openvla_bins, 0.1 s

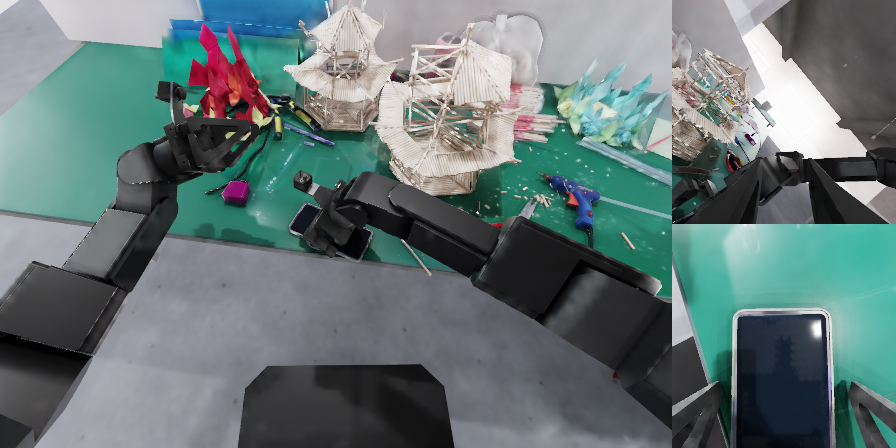R -24 1 613, -42 25 87, 46 -77 44, 98. L -128 -136 431, 93 -32 -16, -12 14 -98, 35. Base. Camera 550, 0 -50 -87

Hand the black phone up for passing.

128 129 129 128 128 129 255 128 128 128 128 128 128 91 128 128 128
